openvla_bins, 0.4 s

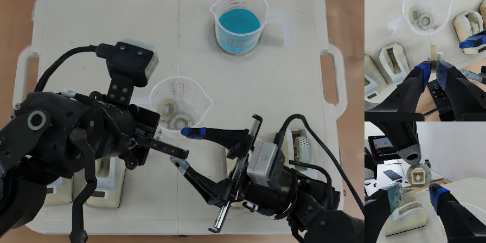R -2 31 577, -90 -43 -5, 39 -86 33, 31. L -47 9 562, 29 -1 96, 91 32 -27, 7. Camera 733, -3 -29 -96

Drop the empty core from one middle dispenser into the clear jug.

128 128 128 128 128 128 87 129 128 128 127 129 131 0
